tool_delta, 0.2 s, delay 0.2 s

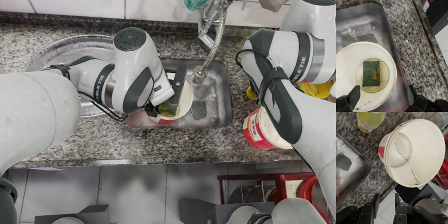R 407 701 223, 17 93 -32, 71 -34 -62, 30. L 107 817 250, 31 95 -9, -25 -1 -97, 79. Camera 1084, 15 96 25, 99 -16 0

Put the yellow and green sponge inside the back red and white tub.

R500500500500500500499 L502492492502502497499
